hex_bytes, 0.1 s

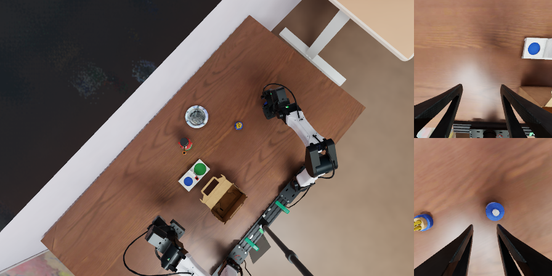R 294 1274 322, -14 95 29, 91 0 42, 40. L -170 1162 -236, -19 97 16, 67 1 74, 62. Camera 1345, -1 99 13, 100 1 0

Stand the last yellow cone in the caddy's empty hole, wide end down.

7F78118087FA8068179398008008008008008005C5
